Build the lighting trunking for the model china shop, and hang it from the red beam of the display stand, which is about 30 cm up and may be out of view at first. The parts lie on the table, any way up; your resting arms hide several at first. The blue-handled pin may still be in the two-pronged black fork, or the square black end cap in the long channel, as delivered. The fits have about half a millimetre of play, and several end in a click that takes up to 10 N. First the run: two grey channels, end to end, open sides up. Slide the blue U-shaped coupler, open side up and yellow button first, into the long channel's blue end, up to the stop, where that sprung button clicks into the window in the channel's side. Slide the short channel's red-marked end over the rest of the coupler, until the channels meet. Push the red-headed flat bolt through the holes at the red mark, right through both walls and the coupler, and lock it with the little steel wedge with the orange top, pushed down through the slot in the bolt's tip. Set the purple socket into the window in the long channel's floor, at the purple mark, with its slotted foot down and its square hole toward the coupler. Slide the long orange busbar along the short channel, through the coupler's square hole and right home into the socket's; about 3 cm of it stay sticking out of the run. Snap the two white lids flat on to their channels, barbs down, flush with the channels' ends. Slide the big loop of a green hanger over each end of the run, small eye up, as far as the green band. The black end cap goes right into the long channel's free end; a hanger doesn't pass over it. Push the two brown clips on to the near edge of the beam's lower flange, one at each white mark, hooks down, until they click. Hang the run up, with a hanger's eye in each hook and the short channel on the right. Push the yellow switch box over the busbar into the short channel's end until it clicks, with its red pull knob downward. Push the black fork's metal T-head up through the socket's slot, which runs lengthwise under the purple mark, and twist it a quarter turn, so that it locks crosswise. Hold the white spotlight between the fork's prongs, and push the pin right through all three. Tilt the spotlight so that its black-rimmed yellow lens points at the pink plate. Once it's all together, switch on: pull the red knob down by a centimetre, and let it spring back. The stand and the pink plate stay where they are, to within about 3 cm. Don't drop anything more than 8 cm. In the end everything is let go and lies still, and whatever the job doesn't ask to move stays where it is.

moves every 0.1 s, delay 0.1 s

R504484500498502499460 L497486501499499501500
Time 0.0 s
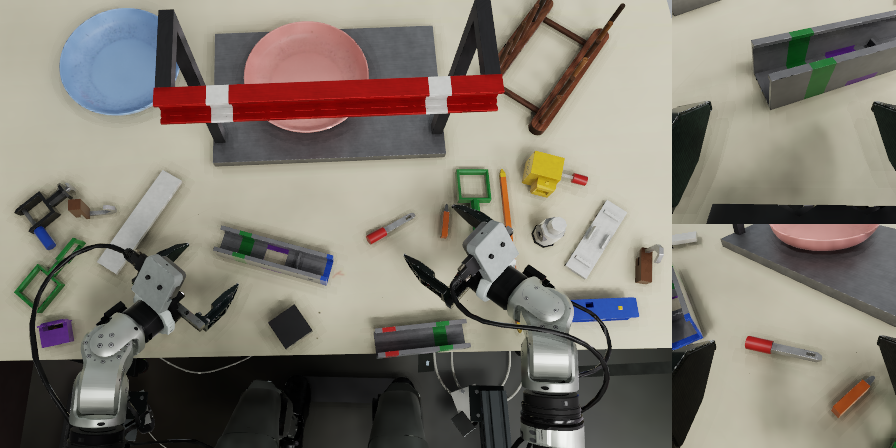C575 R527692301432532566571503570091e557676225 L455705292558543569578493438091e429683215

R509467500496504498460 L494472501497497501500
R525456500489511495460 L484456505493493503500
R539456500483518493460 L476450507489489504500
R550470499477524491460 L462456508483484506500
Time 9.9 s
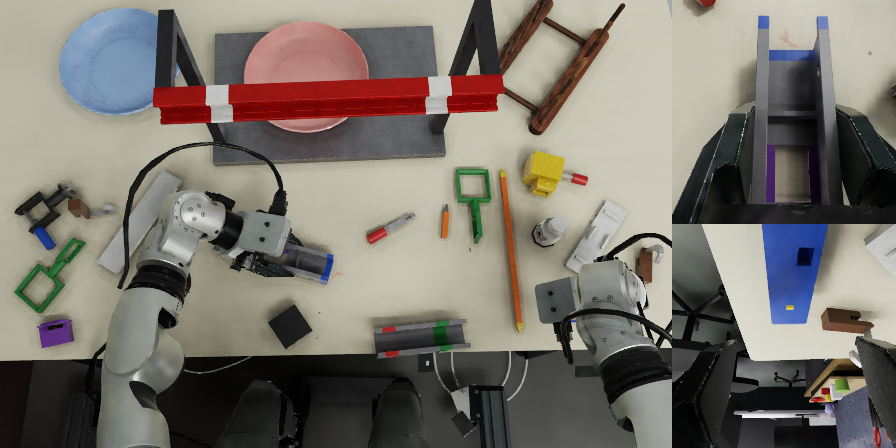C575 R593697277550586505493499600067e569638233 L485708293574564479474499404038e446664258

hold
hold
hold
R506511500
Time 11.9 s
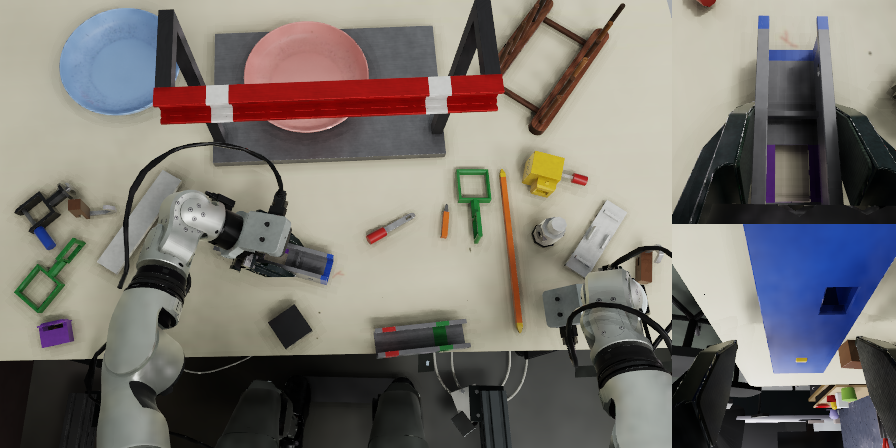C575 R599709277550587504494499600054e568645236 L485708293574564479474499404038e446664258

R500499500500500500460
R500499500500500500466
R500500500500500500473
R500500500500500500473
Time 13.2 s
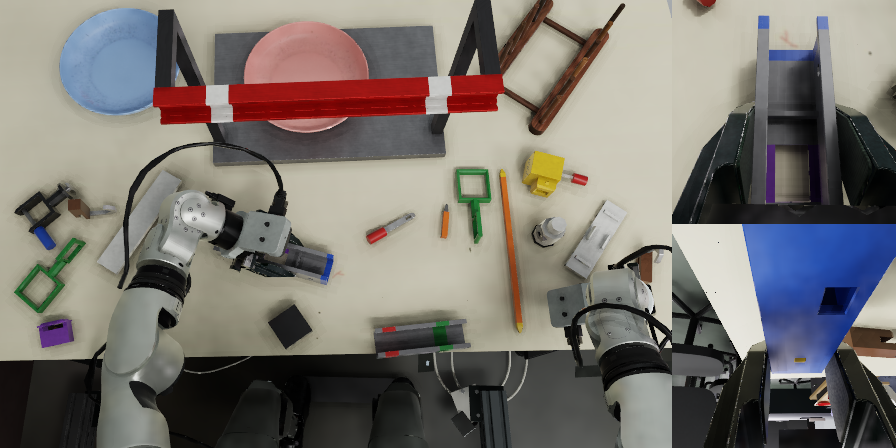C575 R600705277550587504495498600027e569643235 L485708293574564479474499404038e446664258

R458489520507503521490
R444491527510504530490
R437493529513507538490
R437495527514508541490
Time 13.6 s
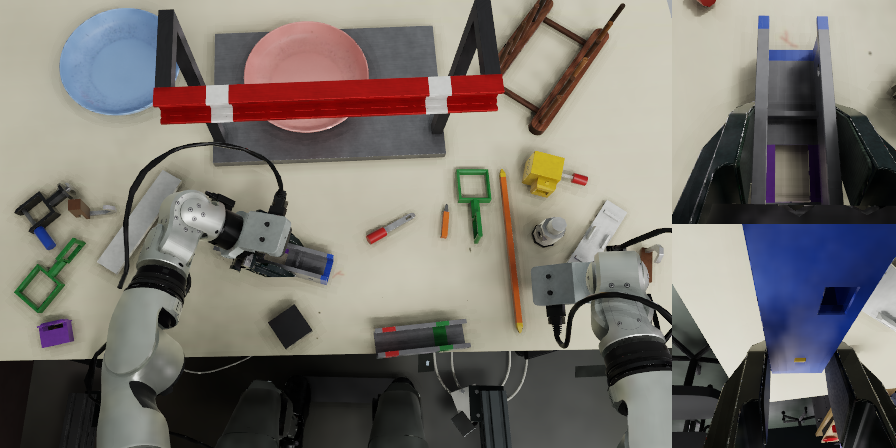C575 R584702284523597511502488599027e569642235 L485708293574564479474499404038e446664258

R448496519514512542490
R457496514513514542490
R470493508514517541490
R480490505514519540490
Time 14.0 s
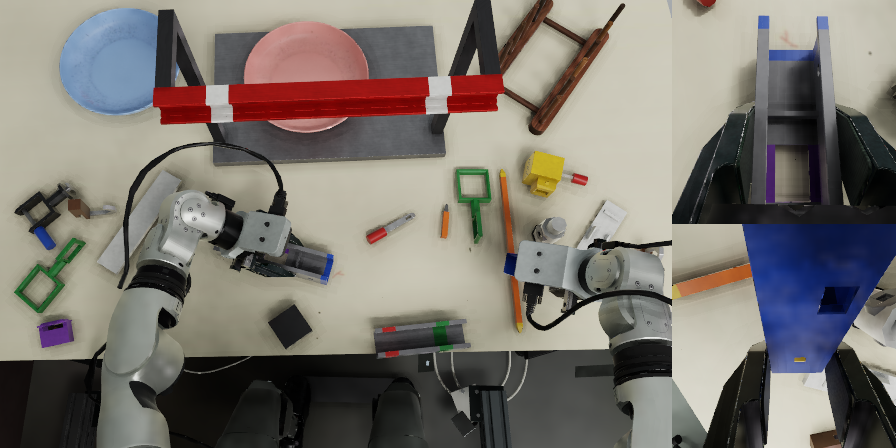C575 R569703287480595524528482594027e569643232 L485708293574564479474499404038e446664258

R492491497515521538490
R500491494517523537490
R511494489517525532490
R515494489517525529490
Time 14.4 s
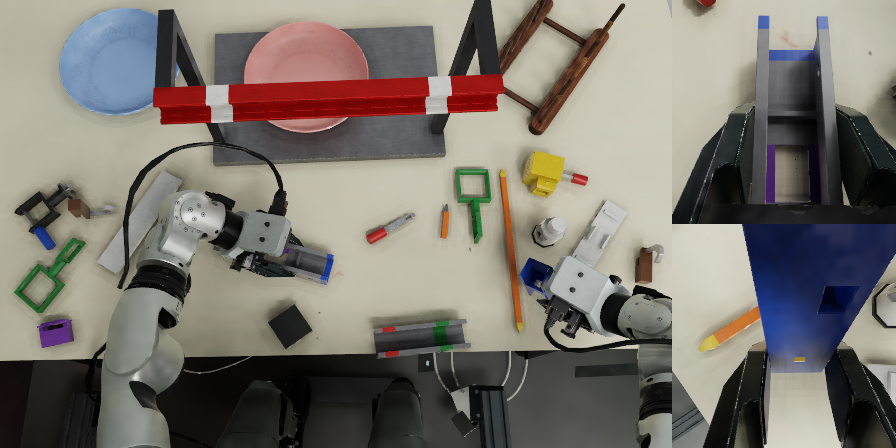C575 R569705281453576545559490580027e572647225 L485708293574564479474499404038e446664258

R518497490515522523490
R517499491513519518490
R515502491510515514490
R514503491508512510490
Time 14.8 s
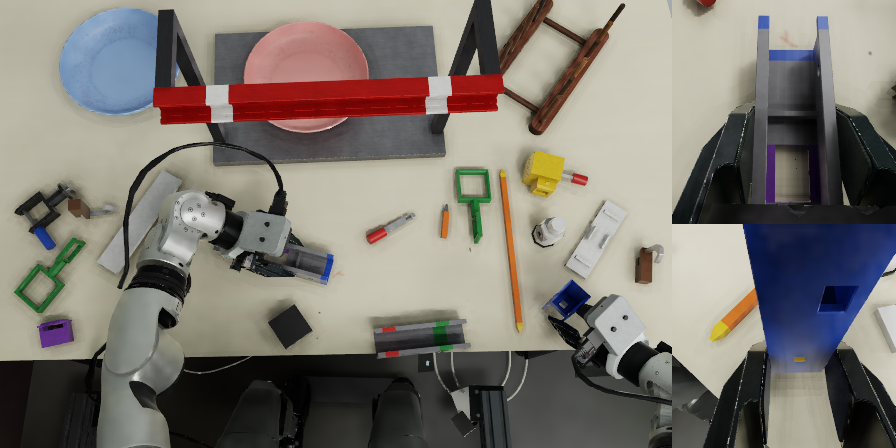C575 R574707276450557565578497562027e572652219 L485708293574564479474499404038e446664258

R511505494505509507490
R509506496503506504490
R506508497502504502490
R504509498
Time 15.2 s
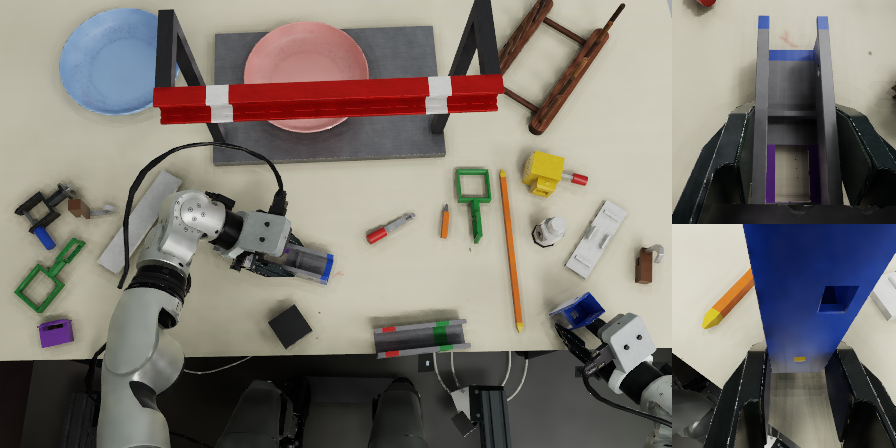C575 R576709275452551571583499556027e571657217 L485708293574564479474499404038e446664258

R504505499
R503503498
R502502497
R501501498
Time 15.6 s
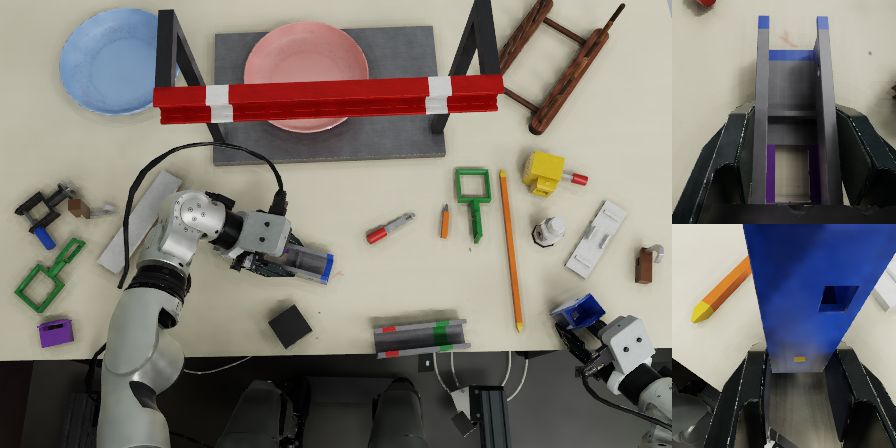C575 R577710275453550573583499555027e570660218 L485708293574564479474499404038e446664258

R501501498
R501501498
R500501498
R500501498
hold
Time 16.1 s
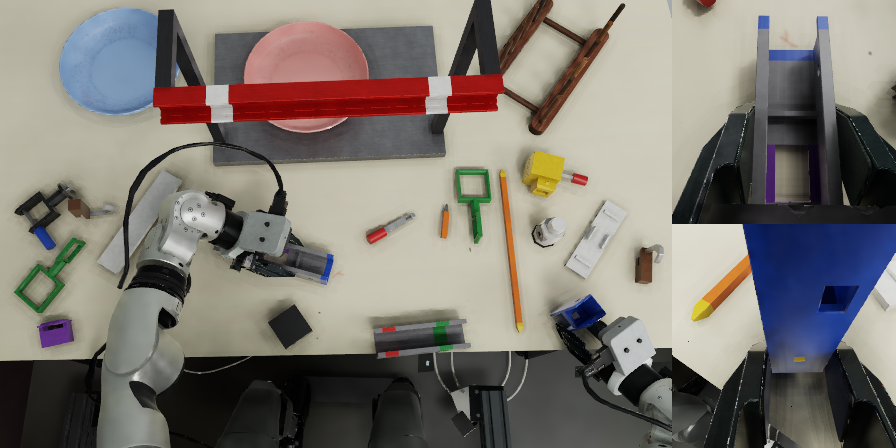C575 R577710275453550573583498555027e570660218 L485708293574564479474499404038e446664258

hold
hold
R500501499499500501540
R500501499499500501540
R501500500499500500538
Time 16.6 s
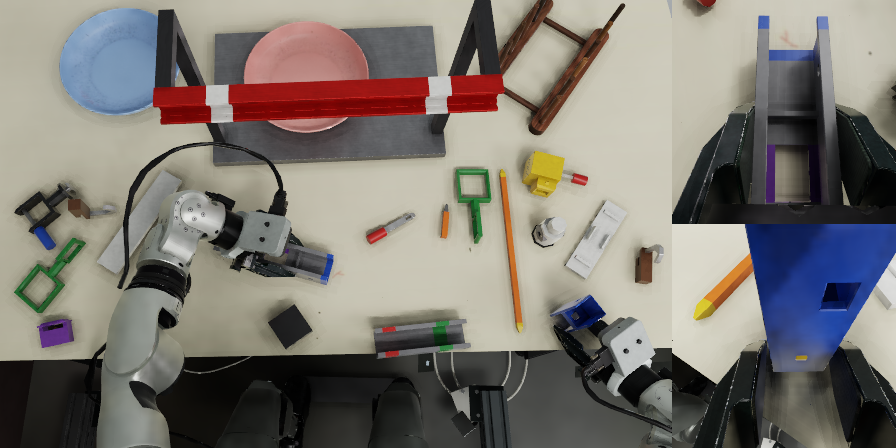C575 R576711274452551572583500555053e570660218 L485708293574564479474499404038e446664258

R501499501500500500518
hold
hold
hold
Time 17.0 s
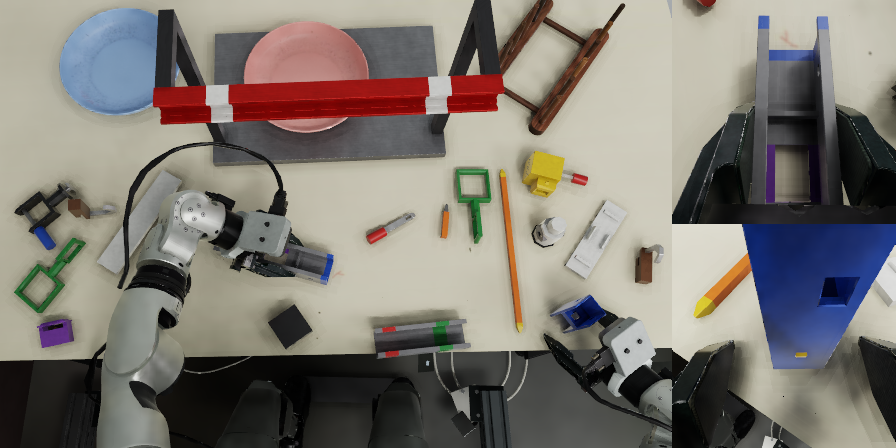C575 R577711274452551572583500555070e570660218 L485708293574564479474499404038e446664258

hold
R503496496
R506492492
R508488489
R507485491
